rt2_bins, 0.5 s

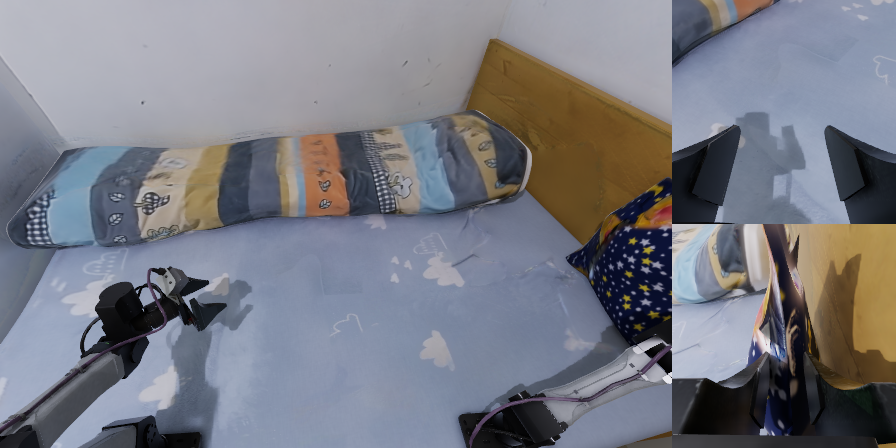R 310 -875 310, 99 2 -15, 1 -100 -6, 34. L 311 297 141, 66 -73 -20, -74 -67 -2, 87. Camera -80 -4 812, 68 -4 -73, -5 -100 0

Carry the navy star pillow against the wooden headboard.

0 128 129 128 127 127 127 49 128 128 128 128 128 128 0
